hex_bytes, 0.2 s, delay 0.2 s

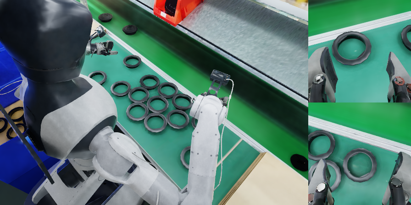R 264 686 548, 37 60 71, 88 3 -48, 70. L -230 765 980, 87 32 38, 41 -3 -91, 69. Camera 938, 0 80 61, 100 0 0

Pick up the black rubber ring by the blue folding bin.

82C697A498647E6813A376298027116756A7868A1B
